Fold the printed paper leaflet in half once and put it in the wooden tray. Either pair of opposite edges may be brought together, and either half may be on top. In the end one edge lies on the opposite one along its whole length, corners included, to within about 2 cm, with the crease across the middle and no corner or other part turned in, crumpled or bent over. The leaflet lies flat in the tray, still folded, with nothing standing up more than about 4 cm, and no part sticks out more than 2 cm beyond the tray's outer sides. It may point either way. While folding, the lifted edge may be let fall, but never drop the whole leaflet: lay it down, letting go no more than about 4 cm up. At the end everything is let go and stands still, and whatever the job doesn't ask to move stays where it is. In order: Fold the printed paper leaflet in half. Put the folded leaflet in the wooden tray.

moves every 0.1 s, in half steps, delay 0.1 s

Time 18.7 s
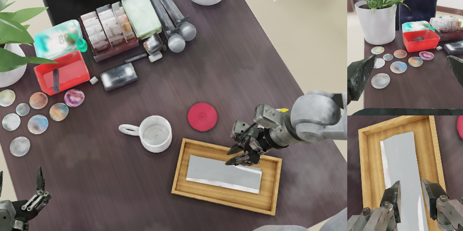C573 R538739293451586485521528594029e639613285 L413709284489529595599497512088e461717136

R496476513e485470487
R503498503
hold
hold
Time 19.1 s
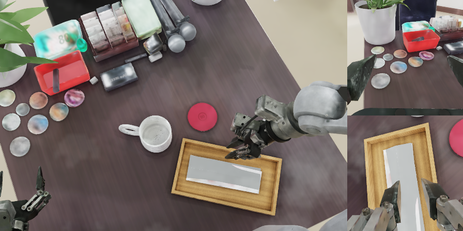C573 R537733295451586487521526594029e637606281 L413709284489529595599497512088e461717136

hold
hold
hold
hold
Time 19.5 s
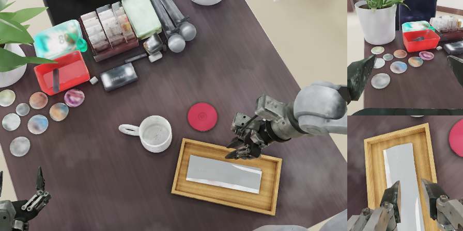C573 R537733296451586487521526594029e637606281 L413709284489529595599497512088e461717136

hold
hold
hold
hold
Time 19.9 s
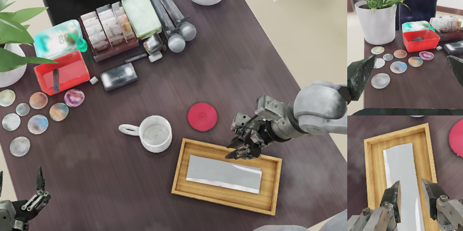C573 R537733296451586487521526594029e637606281 L413709284489529595599497512088e461717136

hold
hold
hold
hold
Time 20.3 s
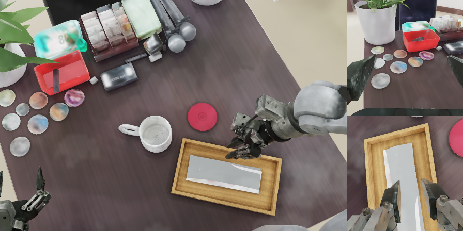C573 R537733296451586487521526594029e637606281 L413709284489529595599497512088e461717136

done
